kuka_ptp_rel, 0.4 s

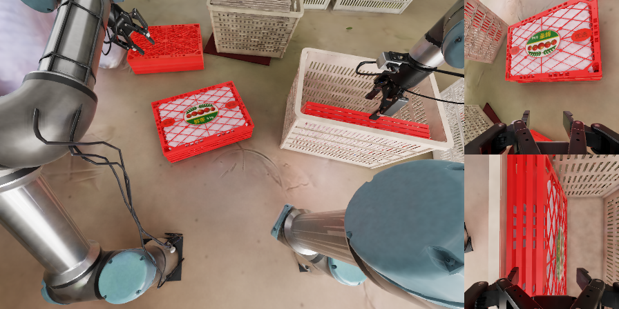R joints 53 -91 95 -87 -91 70, 439 -460 288, -10 5 -99, 95 -29 -10, 88. L joints 91 -51 47 -86 -121 -13, 756 310 298, 1 -51 -86, -26 83 -50, 55. Camera 103 24 749, 39 -3 -92, -5 -100 2

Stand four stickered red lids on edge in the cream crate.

R: PTP_REL {A1 0.00, A2 0.05, A3 -3.48, A4 3.43, A5 0.00, A6 0.00}
L: GRIP(54.6)
